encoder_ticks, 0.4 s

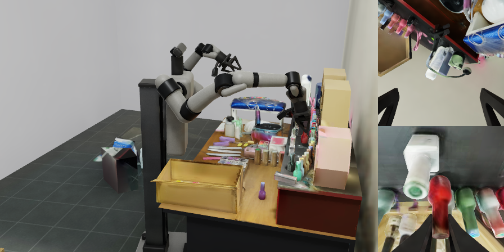R joints 45 169 63 -61 11 -62 -47, 639 -215 248, 30 -5 -95, 20 98 2, 16. L joints 43 70 127 -142 28 -36 -89, 322 253 409, 79 2 -61, -33 85 -41, 89. Torso joints 640. Base. Camera 309 -1974 890, -10 93 -34, 99 11 0
2562,3969,2759,1355,2167,1341,1510,16,2533,2847,3493,434,2372,1641,1033,89,640,0,0,2048

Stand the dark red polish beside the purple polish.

2524,3975,2761,1433,2303,1258,1382,10,2533,2847,3493,434,2372,1641,1033,89,640,0,0,2048
